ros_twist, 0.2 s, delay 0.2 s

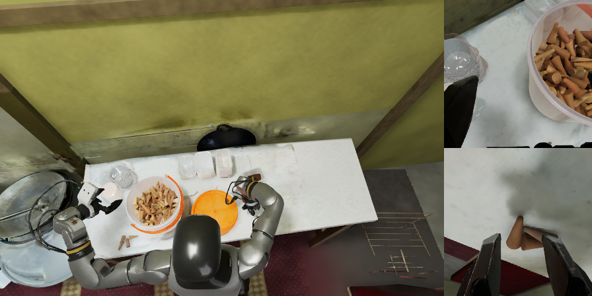R 234 -196 44, -24 -26 -93, 74 -67 0, 31. L 230 341 266, 68 -42 -59, -49 -87 5, 82. Camera -88 -49 1114, 52 -1 -86, -1 -100 0

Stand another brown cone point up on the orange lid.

right_twist: {linear: {x: -0.006, y: -0.006, z: -0.008}, angular: {x: 0.00, y: 0.00, z: 0.00}}
right_gripper: {position: 0.031}
left_twist: {linear: {x: 0.000, y: 0.000, z: 0.000}, angular: {x: 0.00, y: 0.00, z: 0.00}}
left_gripper: {position: 0.082}
